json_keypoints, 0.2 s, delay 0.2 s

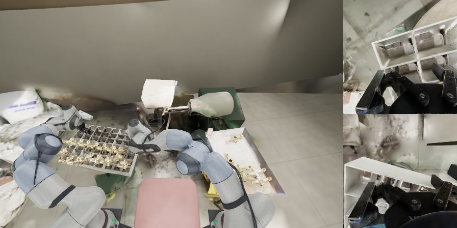R 506 235 544, 1 7 -100, -99 -14 -2, 88. L 638 708 543, 2 4 -100, -41 -91 -5, 76. Camera -77 -28 1672, 64 0 -77, 1 -100 1
{"right": {"points": [505.4, 226.8, 664.1, 559.8, 242.5, 545.3, 452.8, 227.9, 543.5]}, "left": {"points": [635.1, 702.9, 662.9, 618.0, 664.4, 540.8, 657.4, 751.6, 545.3]}}

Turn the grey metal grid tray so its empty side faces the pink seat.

{"right": {"points": [503.9, 226.7, 664.0, 558.1, 241.9, 545.1, 451.0, 227.9, 543.5]}, "left": {"points": [635.3, 703.0, 663.1, 618.3, 664.2, 541.0, 657.5, 751.6, 545.5]}}
